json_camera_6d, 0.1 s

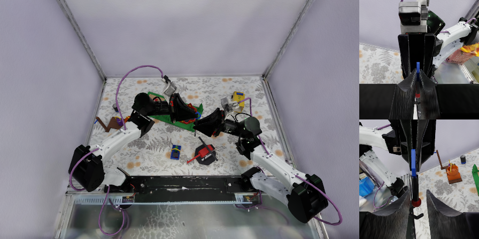R 72 21 733, -96 -28 -5, 14 -60 79, 27. L 59 -20 698, 98 -3 -18, -13 61 -78, 4. Camera 965, -2 -51 -86
{"right": {"position": [0.072, 0.021, 0.733], "rotation": [0.252, -0.750, -0.612, 0.138, -0.598, 0.790], "gripper": 0.027}, "left": {"position": [0.059, -0.020, 0.698], "rotation": [-0.135, -0.793, -0.594, -0.129, 0.608, -0.783], "gripper": 0.004}}

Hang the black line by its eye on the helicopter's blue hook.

{"right": {"position": [0.072, 0.020, 0.727], "rotation": [0.261, -0.738, -0.622, 0.132, -0.611, 0.780], "gripper": 0.028}, "left": {"position": [0.060, -0.019, 0.698], "rotation": [-0.132, -0.797, -0.589, -0.128, 0.603, -0.788], "gripper": 0.000}}
